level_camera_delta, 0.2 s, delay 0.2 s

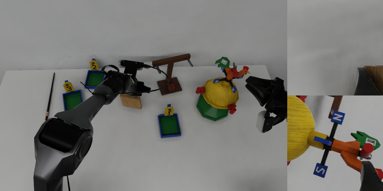R 310 518 353, -57 24 79, -34 -94 4, 22. L -32 720 468, 20 87 45, 96 -8 -28, 32. Camera 782, 0 86 52, 100 0 0

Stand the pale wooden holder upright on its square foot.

R500500500500500500501 L520470506554497480468
